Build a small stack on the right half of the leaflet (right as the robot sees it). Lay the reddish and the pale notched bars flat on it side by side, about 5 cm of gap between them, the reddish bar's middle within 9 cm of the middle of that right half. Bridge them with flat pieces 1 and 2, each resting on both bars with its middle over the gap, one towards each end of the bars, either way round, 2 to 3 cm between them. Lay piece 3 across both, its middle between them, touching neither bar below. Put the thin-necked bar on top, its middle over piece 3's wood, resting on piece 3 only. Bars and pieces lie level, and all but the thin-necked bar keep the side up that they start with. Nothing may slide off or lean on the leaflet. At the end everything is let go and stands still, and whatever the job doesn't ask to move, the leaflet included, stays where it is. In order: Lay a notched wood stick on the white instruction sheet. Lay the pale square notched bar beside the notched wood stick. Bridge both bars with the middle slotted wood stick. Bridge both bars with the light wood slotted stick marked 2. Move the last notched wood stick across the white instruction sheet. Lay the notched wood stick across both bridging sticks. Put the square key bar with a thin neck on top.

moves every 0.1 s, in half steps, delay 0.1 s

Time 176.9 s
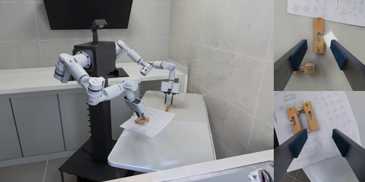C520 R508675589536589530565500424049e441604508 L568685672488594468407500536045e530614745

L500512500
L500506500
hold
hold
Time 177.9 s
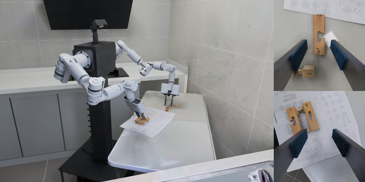C520 R508675589536589530565500424049e441604508 L568689672488594468406500535045e529616745

L500520500
L500516500
L499512498
L500504500500498500470
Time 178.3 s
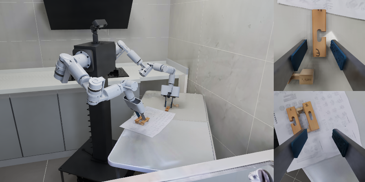C520 R508675589536589530565500424049e441604508 L568692672488594468406500534045e528617744

L500500500500498500470
L500500500500500500480
L500500500500500500489
L500500500500500500489
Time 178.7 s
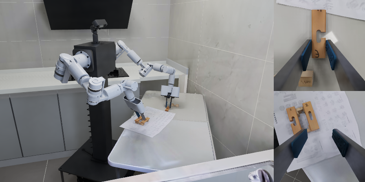C520 R508675589536589530565500424049e441604508 L568692672488594468406500534027e528617744

L500500500500500500489
L500492500
L500482500
L497470497
L494464494500502500490
L476468481500512500490
